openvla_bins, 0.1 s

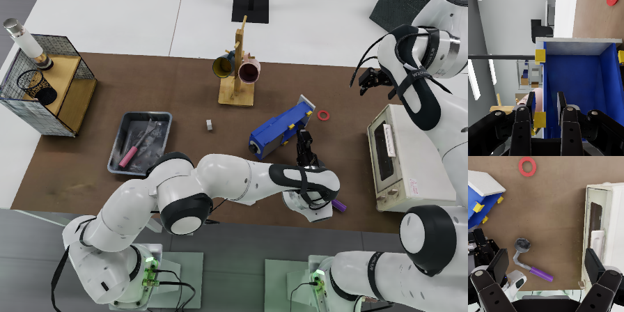R 456 -197 893, -5 39 92, 99 15 -1, 87. L 253 -98 1047, -7 -89 45, 1 45 89, 30. Camera 1045, 1 -41 -91

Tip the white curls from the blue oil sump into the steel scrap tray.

128 128 128 128 128 128 253 127 127 130 128 127 128 88
